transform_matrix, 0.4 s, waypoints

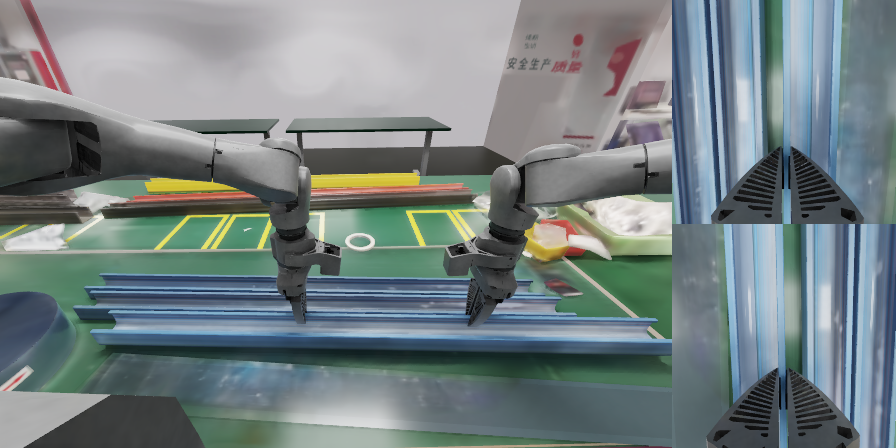R 203 -271 65, 2 0 -100, 100 -2 2, 7. L 208 128 63, 1 0 -100, -100 1 -1, 7. Base. Camera -239 30 576, 87 3 -50, 2 -100 -1
right matrix: 0.016 1.000 0.016 0.203 1.000 -0.016 0.001 -0.271 0.001 0.016 -1.000 0.065; gripper: 0.007
left matrix: -0.010 -1.000 0.014 0.208 -1.000 0.010 0.003 0.128 -0.003 -0.014 -1.000 0.063; gripper: 0.007
base: 0.000 0.000 0.000

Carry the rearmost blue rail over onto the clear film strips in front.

right matrix: 0.014 1.000 0.008 0.200 1.000 -0.014 -0.002 -0.272 -0.002 0.008 -1.000 0.038; gripper: 0.000
left matrix: -0.010 -1.000 0.006 0.205 -1.000 0.010 -0.001 0.126 0.001 -0.006 -1.000 0.037; gripper: 0.000
